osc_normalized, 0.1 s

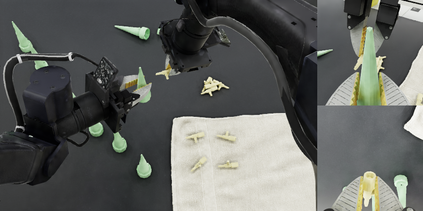R 381 -30 145, 3 29 -96, -93 -33 -13, 9. L 333 29 165, 56 -79 -26, -82 -58 1, 17. Camera -15 1 716, 48 0 -88, -4 -100 -2

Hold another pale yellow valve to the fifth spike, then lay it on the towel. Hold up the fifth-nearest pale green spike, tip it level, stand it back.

[0.000, 0.009, 0.015, 0.008, 0.006, -0.022, 1.00, 0.000, 0.001, -0.003, 0.000, 0.000, 0.000, 1.00]
